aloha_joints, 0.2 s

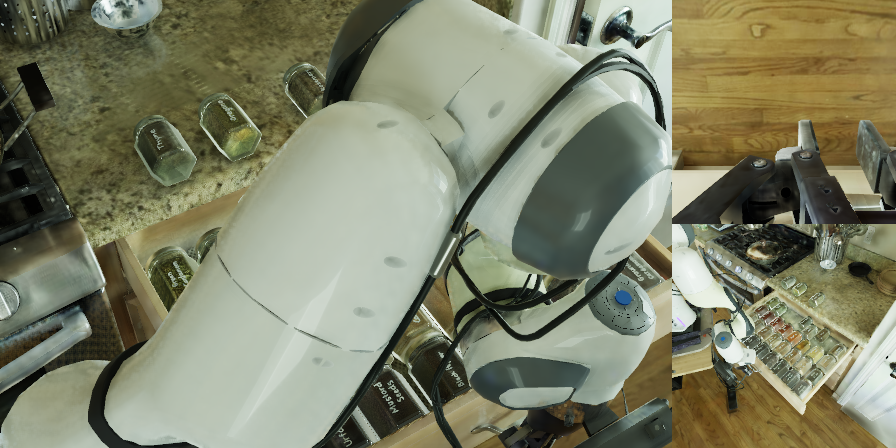R joints -52 41 4 -134 35 174 -114, 290 -366 -125, 7 4 -100, -50 87 0, 28. Camera -213 -115 852, 67 -1 -74, -1 -100 0
[-0.916, 0.719, 0.068, -2.330, 0.606, 3.042, -1.990, 0.32]

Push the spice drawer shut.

[-0.893, 0.752, 0.081, -2.292, 0.616, 3.043, -1.967, 0.32]
